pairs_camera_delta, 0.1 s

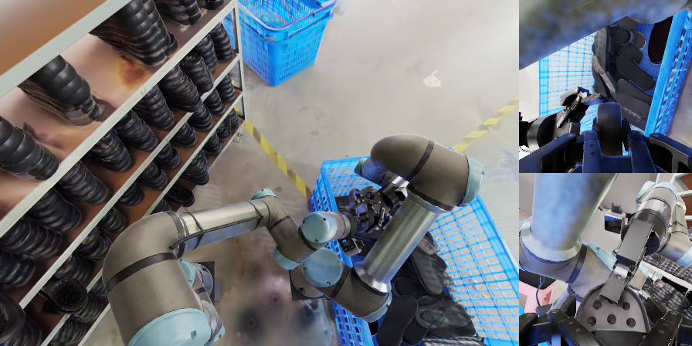R 335 160 897, -80 56 -22, -57 -82 -3, 88. L 323 168 889, 60 12 79, -73 49 47, 30. Camera 1452, -2 -47 -88

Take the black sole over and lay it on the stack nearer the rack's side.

R: position x=+0 y=-1 z=-4 | L: position x=+0 y=+0 z=+0 rotation rx=+0.0 ry=-0.1 rz=+0.0 grip=-7
